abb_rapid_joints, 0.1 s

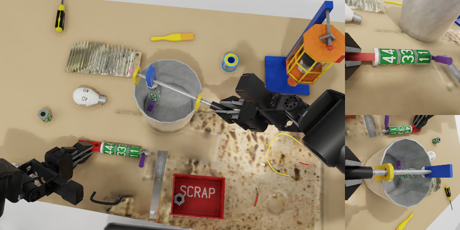R joints -51 -57 60 -115 -48 44 29, 439 -101 186, 19 67 -72, 95 -31 -3, 20. L joints -51 80 -109 -110 -8 1 15, 330 263 29, 61 -51 -61, -70 3 -72, 12. Camera 159 1 1087, 27 3 -96, 10 -99 0
T_ROB_R: MoveAbsJ [-51.2,-57.3,60.1,-114.6,-48.4,44.1,29.0], vmax, fine, tool0;
T_ROB_R: g_MoveTo 20.0;
T_ROB_L: MoveAbsJ [-51.3,79.8,-108.5,-109.7,-7.8,1.0,14.8], vmax, fine, tool0;
T_ROB_L: g_MoveTo 12.1;

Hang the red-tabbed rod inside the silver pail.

T_ROB_R: MoveAbsJ [-51.2,-57.4,60.1,-114.6,-48.4,44.0,29.1], vmax, fine, tool0;
T_ROB_R: g_MoveTo 34.8;
T_ROB_L: g_MoveTo 0.0;
